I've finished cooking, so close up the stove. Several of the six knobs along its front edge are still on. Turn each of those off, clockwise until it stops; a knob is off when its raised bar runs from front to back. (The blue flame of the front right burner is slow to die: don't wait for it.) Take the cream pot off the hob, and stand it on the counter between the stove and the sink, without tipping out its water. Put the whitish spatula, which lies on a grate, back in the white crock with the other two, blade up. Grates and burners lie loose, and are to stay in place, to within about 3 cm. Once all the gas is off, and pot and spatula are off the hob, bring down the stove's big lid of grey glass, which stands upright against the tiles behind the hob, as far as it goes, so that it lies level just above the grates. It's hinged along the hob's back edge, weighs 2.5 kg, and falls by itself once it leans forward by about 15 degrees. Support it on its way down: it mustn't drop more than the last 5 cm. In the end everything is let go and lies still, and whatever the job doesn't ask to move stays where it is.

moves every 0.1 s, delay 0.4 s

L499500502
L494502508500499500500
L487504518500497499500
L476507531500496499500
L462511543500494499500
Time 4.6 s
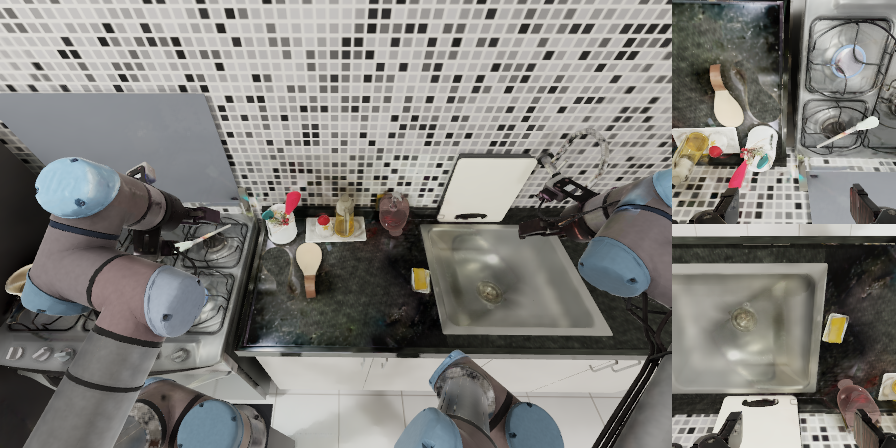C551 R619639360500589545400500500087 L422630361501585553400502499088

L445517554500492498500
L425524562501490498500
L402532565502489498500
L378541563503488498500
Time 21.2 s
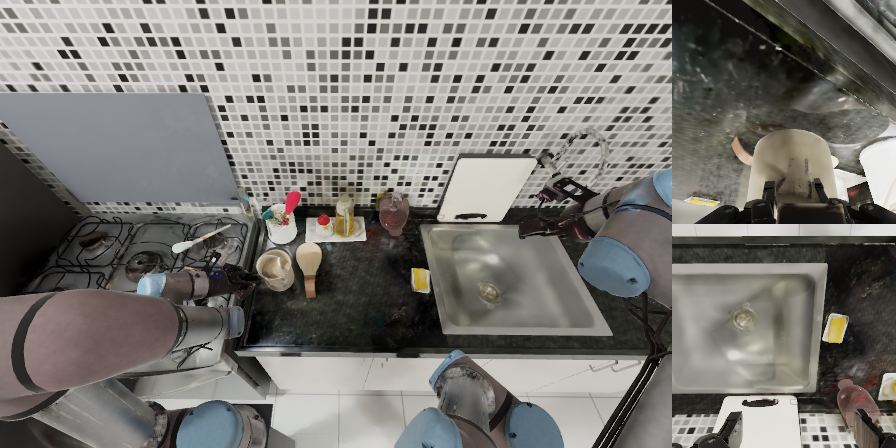C551 R619639360500589545400500500087 L438715371562564545442499581032

L500505500
L500505500
L500505500
L500505499
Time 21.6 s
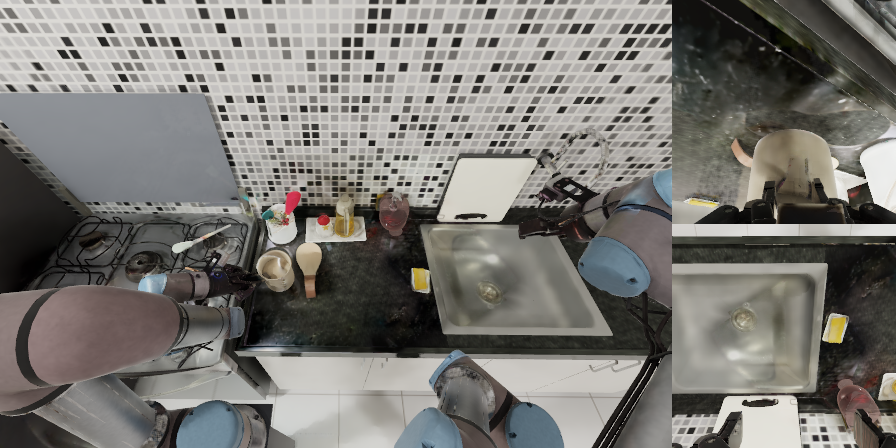C551 R619639360500589545400500500087 L438715371562564545442499581032

L500505499
L500505499
L500506500
L500506500
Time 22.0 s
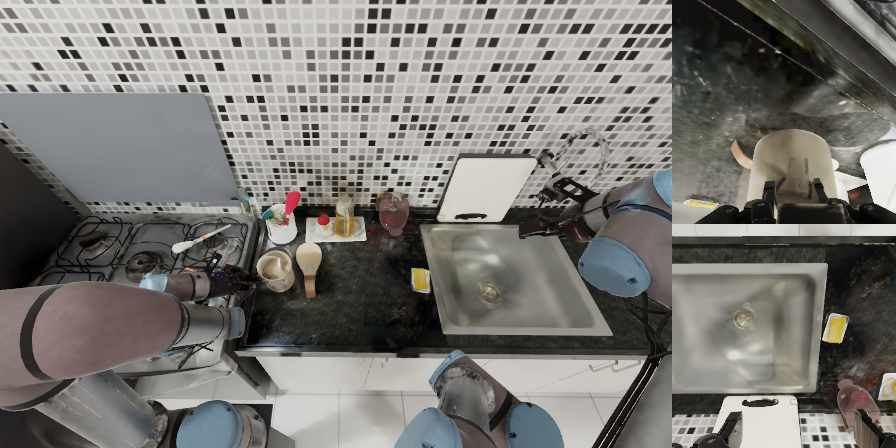C551 R619639360500589545400500500087 L438716371562564545442499581032

L500506500
L500505500
L500505500
L500505500
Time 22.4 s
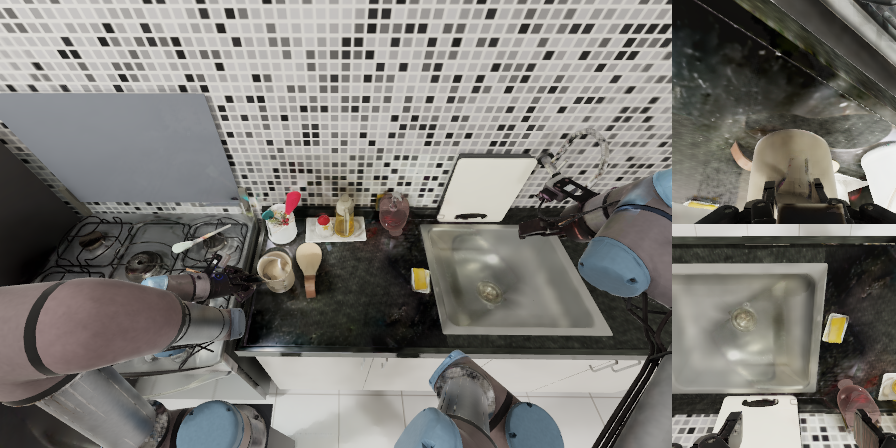C551 R619639360500589545400500500087 L438717371562564545442499581032

L500505500
L500505500
L500505499
L500505499
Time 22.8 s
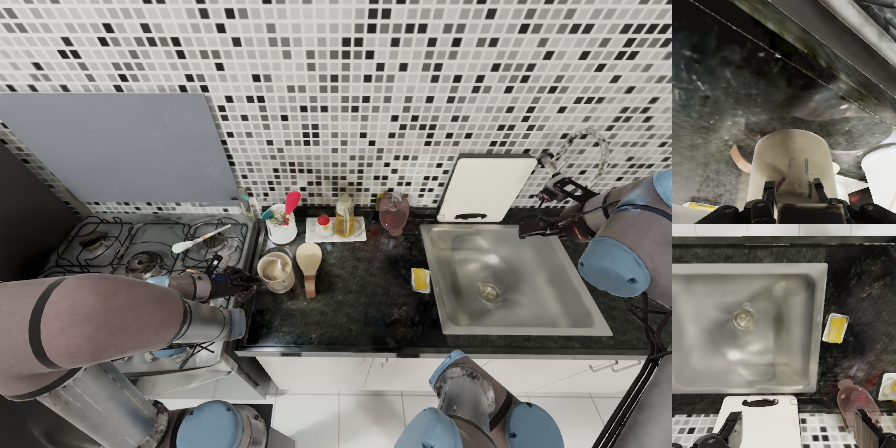C551 R619639360500589545400500500087 L438718371562564545442499581032

L500505499
L500505500
L500506500
L500505500
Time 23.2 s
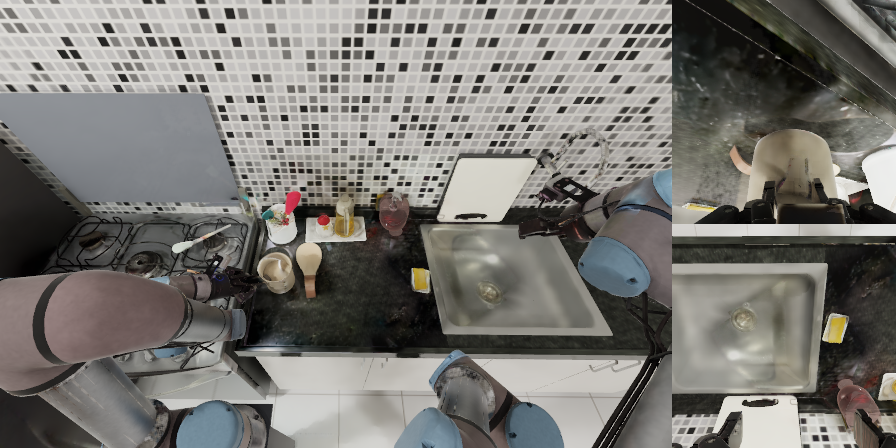C551 R619639360500589545400500500087 L438719371562564545442499581032

L500505500
L500505500
L500505500
L500505500
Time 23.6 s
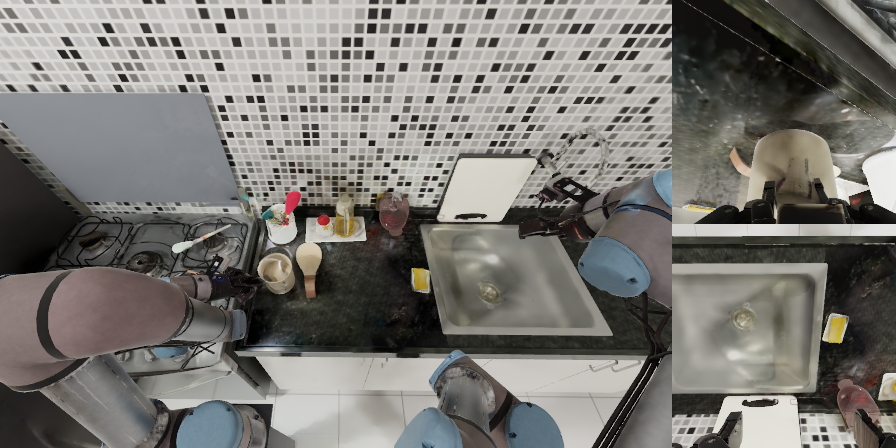C551 R619639360500589545400500500087 L438720371562564545442499581032

L500505499
L500505499
L500506499
L500506500
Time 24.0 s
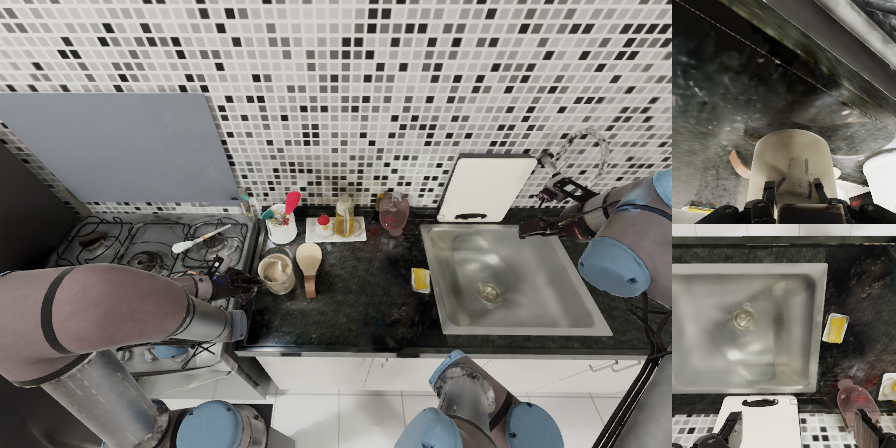C551 R619639360500589545400500500087 L438721371562564545442499581032

L500505500
L500505500
L500505500
L500505500
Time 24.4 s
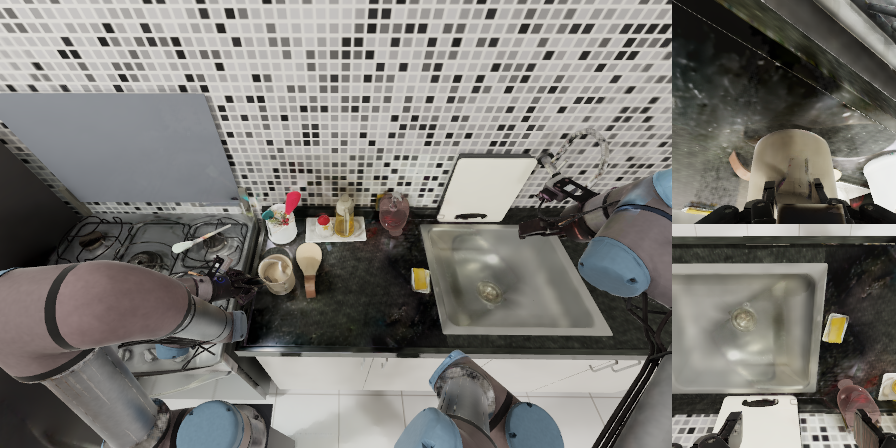C551 R619639360500589545400500500087 L438722371562564545442499581032

L500505500
L500505499
L500505499
L500505499
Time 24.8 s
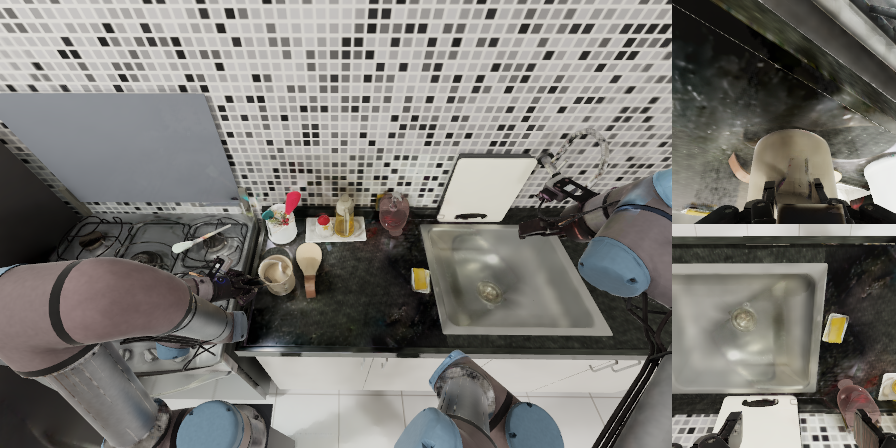C551 R619639360500589545400500500087 L438723371562564545442499581032

L500506500
L500505500
L500505500
L500505500
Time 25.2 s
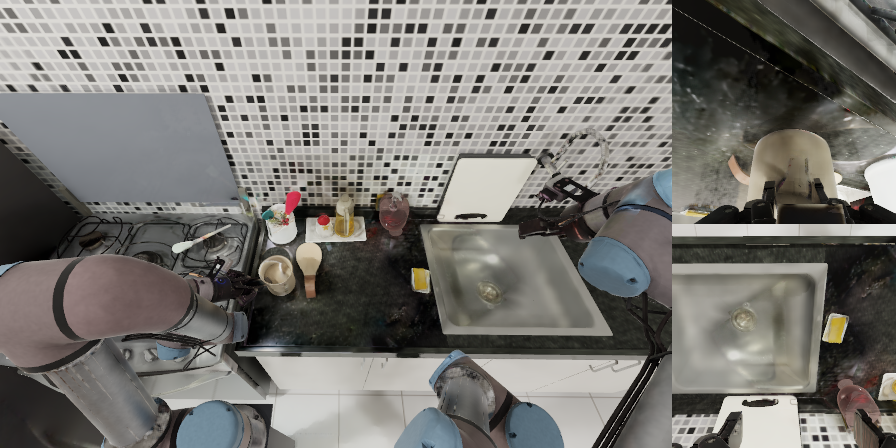C551 R619639360500589545400500500087 L438724371562564545442499581032

L500505500
L500505500
L500505500
L500505500
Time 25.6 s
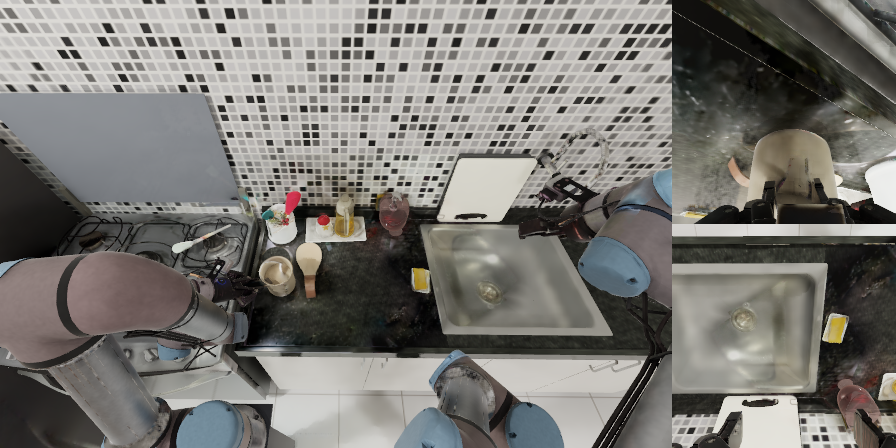C551 R619639360500589545400500500087 L438725371562564545442499581032

L500506500
L500506500
L500505500
L500505499
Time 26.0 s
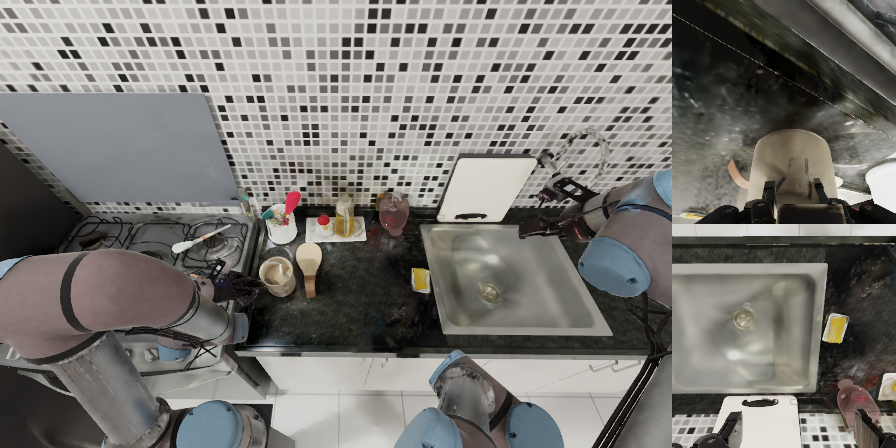C551 R619639360500589545400500500087 L438726371562564545442499581032

L500505499
L500505499
L500505500
L500505500
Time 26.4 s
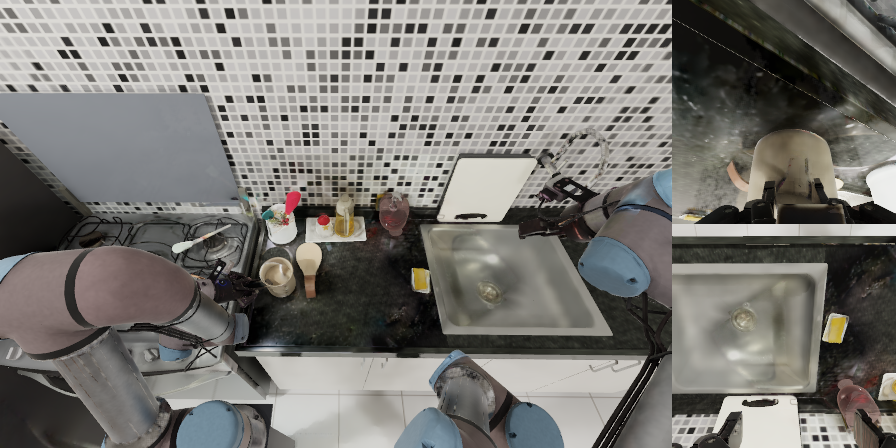C551 R619639360500589545400500500087 L438727371562564545442499581032

L500505500
L500505500
L500500500
hold
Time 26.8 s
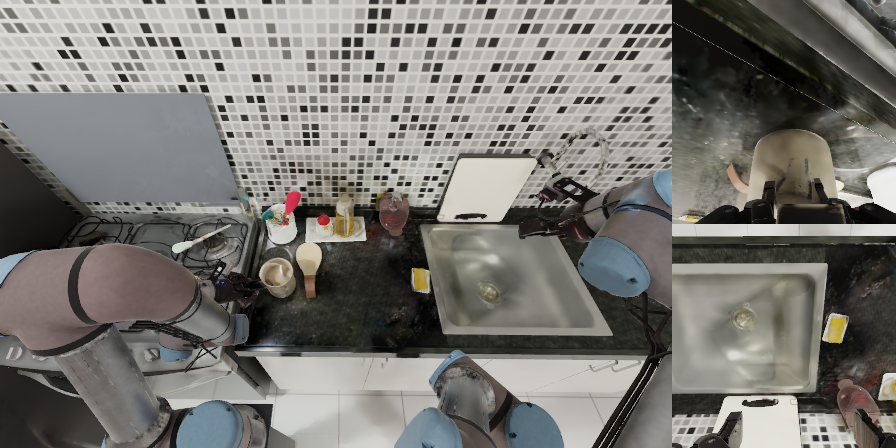C551 R619639360500589545400500500087 L438727371562564546442499581032

hold
L500498500
L500498500
hold
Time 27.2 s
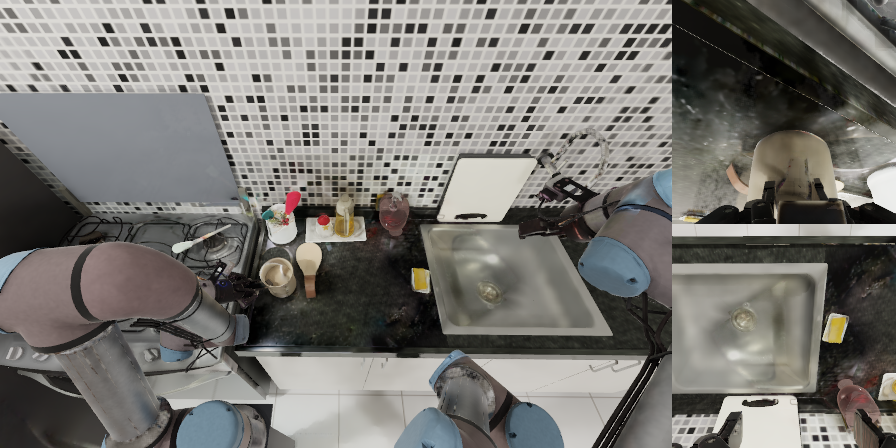C551 R619639360500589545400500500087 L438728371562564546442498581032

hold
hold
hold
hold
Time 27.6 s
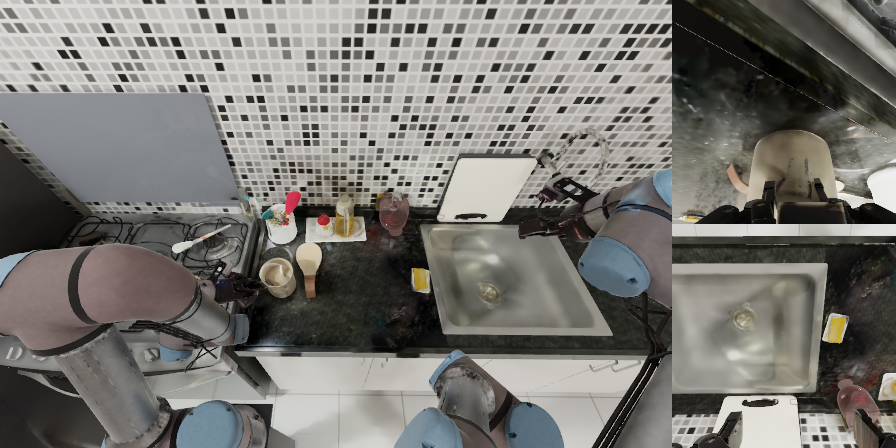C551 R619639360500589545400500500087 L438727371562565545442499581032

L500502501
L500503500
L500503500501500500521
L500503500501500500521
L500502500501500500521
L500502499500500500521
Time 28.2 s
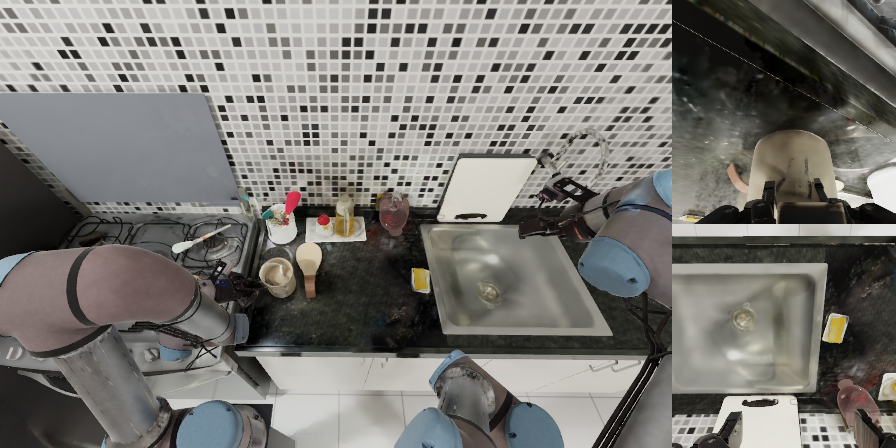C551 R619639360500589545400500500087 L438727371562565545442499581032

L500502499500500500519
L500502499
hold
hold
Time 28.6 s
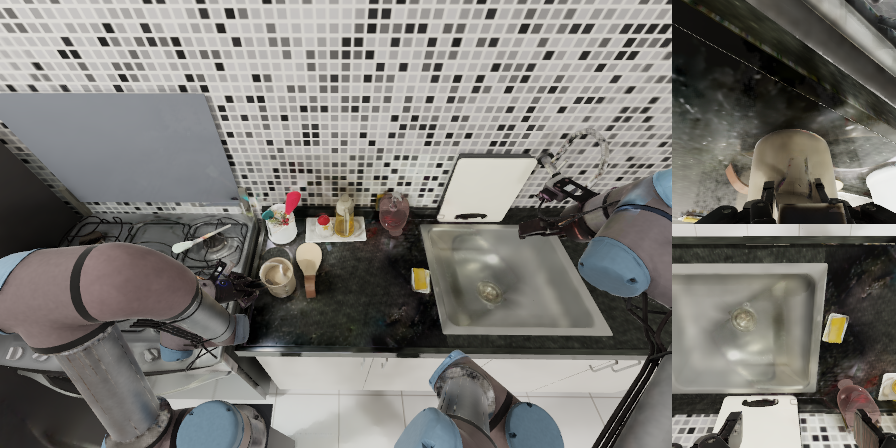C551 R619639360500589545400500500087 L438727371561564546442498581050

hold
hold
hold
hold
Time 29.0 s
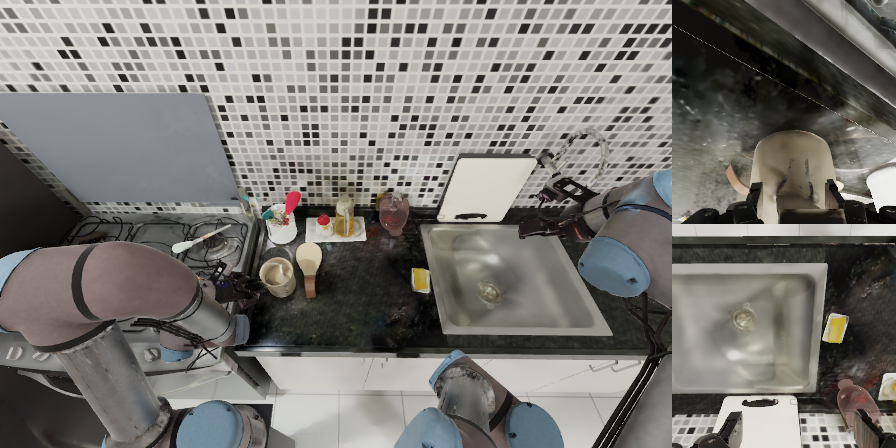C551 R619639360500589545400500500087 L438728371561564546442498581053

hold
L493491496
L487483491
L478465484
L471452479
L463443471499500504500
L458439465498501509500
L453440458496502515472
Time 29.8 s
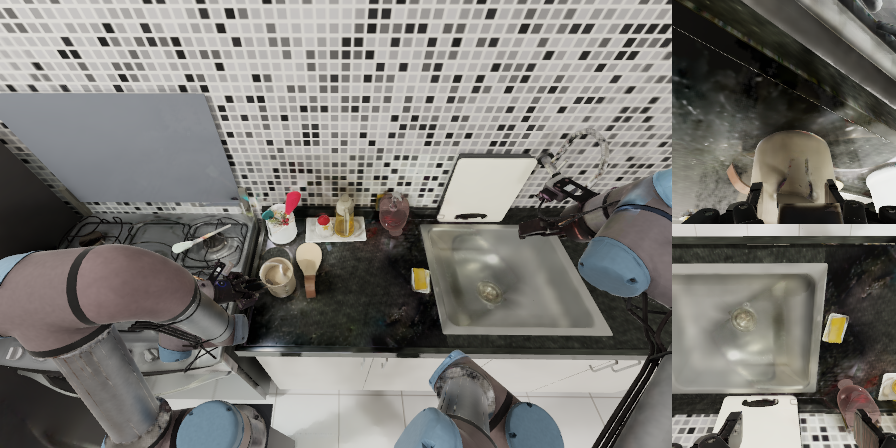C551 R619639360500589545400500500087 L436726370561564546442498581053

L450443453495503521472
L461458461495502518472
L473471471496502513490
L485483482498501508484
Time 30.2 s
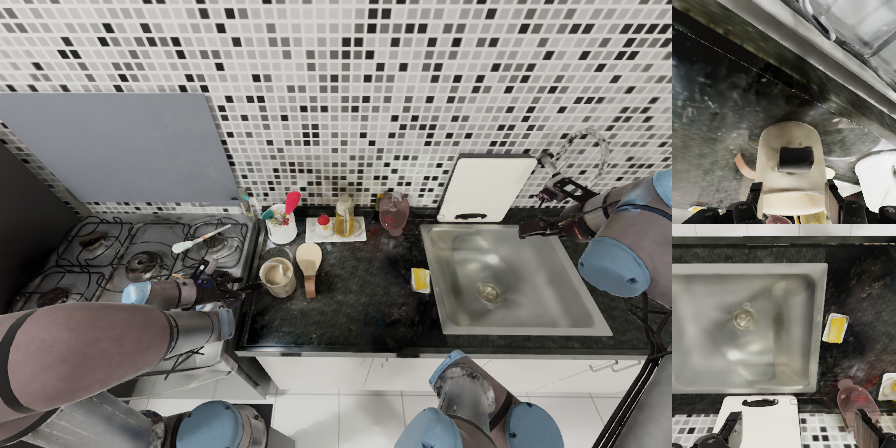C551 R619639360500589545400500500087 L427712363559568545442497581053

L492491491499500504500
L496495496
L498498499
L499499500
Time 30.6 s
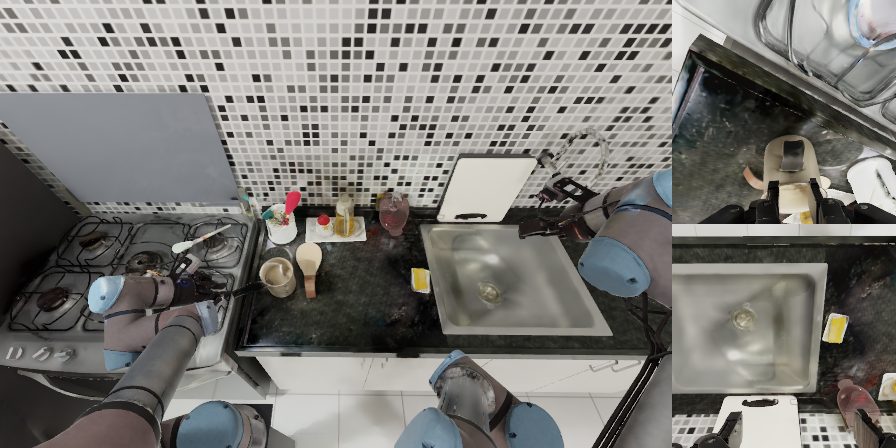C551 R619639360500589545400500500087 L418703354550577540444492583024

hold
hold
L495506498500500502500
L480520488500500508500
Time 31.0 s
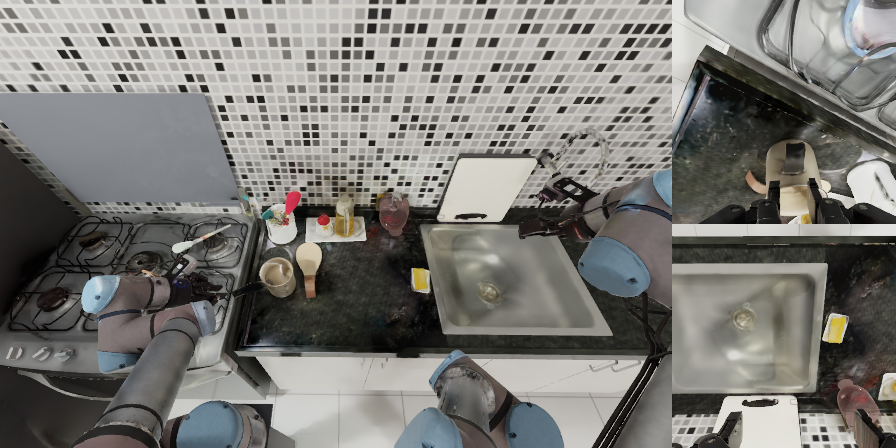C551 R619639360500589545400500500087 L417702353548578540445492583024

L460540473498501517500
L439559453496502527500
L422572434493503534500
L435559443494502528500
L431559432492503530500
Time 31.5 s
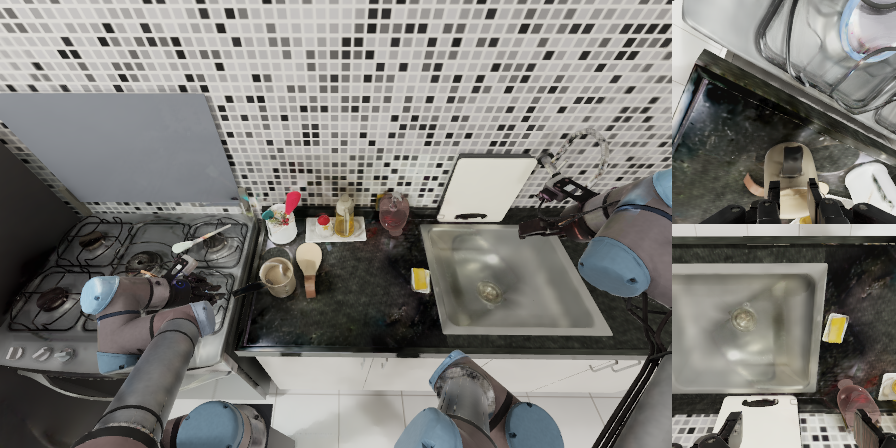C551 R619639360500589545400500500087 L414704352545580541445489583024

L434555426490504530500
L437550424488505529500
L449540433489504524500
L466527452491503516500
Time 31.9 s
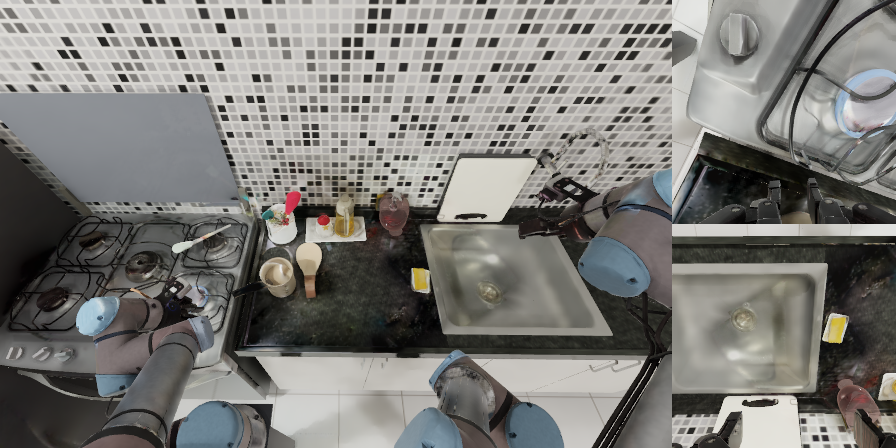C551 R619639360500589545400500500087 L398719338524590536450480584024

L480516470495502509500
L490508484497501505500
L496505492
L499503496
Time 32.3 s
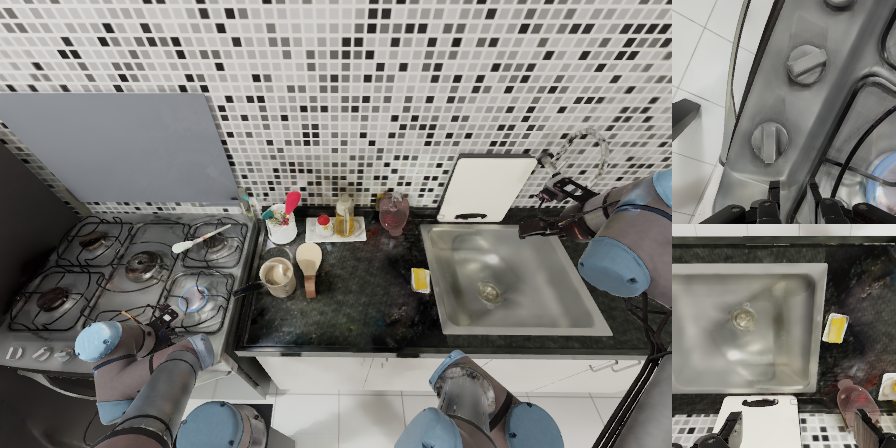C551 R619639360500589545400500500087 L384730321504596527458477588024

L500502498
hold
hold
hold
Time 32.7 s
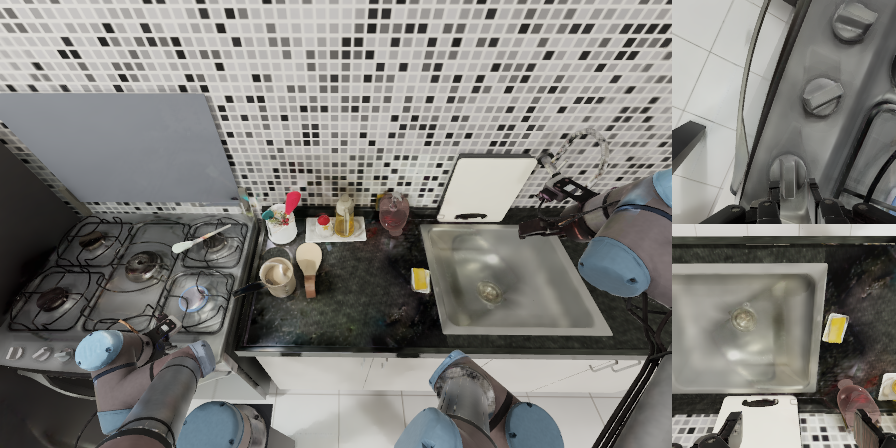C551 R619639360500589545400500500087 L381732317500597525459477589024

hold
L500502500
L500504500500499499500
L499506500
L499507500
L499507500
L499506501
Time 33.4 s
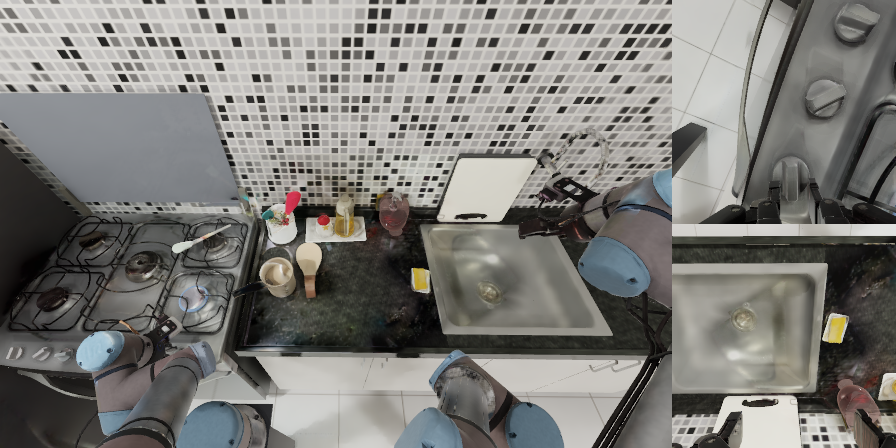C551 R619639360500589545400500500087 L381733317500597524460478589024

L499506501500498500500
L499505501
L499505501
L500504501
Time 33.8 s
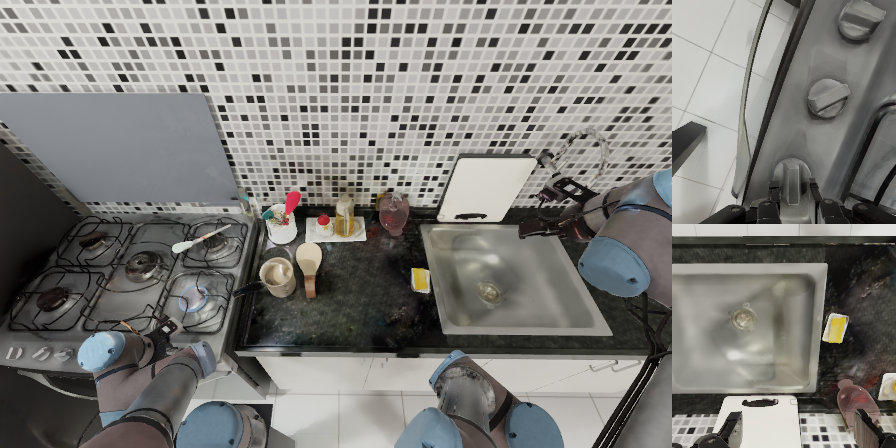C551 R619639360500589545400500500087 L381734317500597524459478589024

L500504501
L500503501
L500503501
L499504501
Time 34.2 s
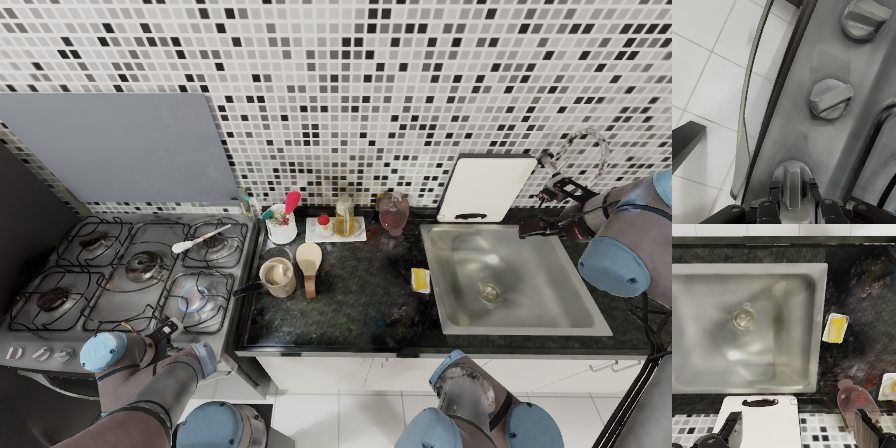C551 R619639360500589545400500500087 L381736318500597524458478588024

L499504501
L499504501
L499504501
L500504500
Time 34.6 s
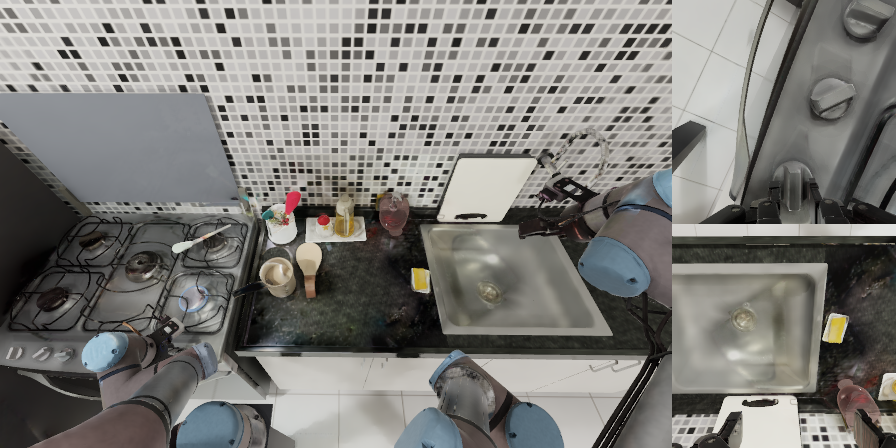C551 R619639360500589545400500500087 L381737318500597524458478588024

L500504500
L500503500500519504500
L500502500500538509500
L500501500500557514500
